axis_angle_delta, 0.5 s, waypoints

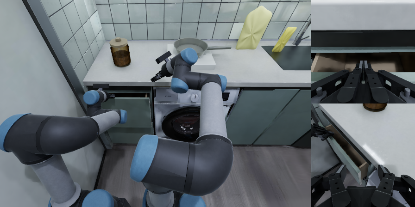R 615 -34 933, 44 53 -73, 78 -63 1, 60. L 654 308 737, 74 0 -67, 0 -100 -1, 1. Camera -126 -66 1496, 68 4 -73, 4 -100 -2

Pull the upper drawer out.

right position: 3.1 2.2 1.3; rotation: 0.78 -0.61 0.13 3.3; gripper: 6.0
left position: -2.0 0.1 -0.5; rotation: -0.06 1.00 0.04 4.9; gripper: 0.0
